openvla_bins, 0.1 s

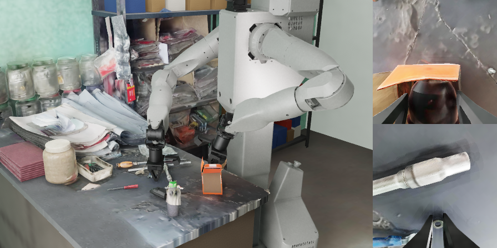R -131 234 1902, -1 93 36, -9 36 -93, 11. L 100 171 1790, -35 86 36, 5 -36 93, 52. Camera 885, 0 -94 -34

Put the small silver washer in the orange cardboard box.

128 128 128 128 128 127 0 128 113 122 128 128 128 35
